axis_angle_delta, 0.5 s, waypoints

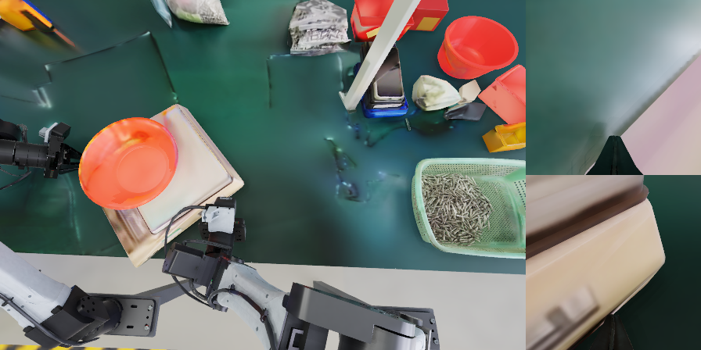R 261 62 29, 91 -1 -41, -2 -100 -2, 0. L 363 451 22, 15 -70 -70, 33 -63 70, 0. Camera 141 -40 617, 32 3 -95, 4 -100 -2

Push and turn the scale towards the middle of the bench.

right position: 3.9 -1.9 2.6; rotation: 0.76 -0.25 -0.60 4.1
left position: -2.7 -1.8 -0.4; rotation: -0.33 0.38 -0.86 8.7
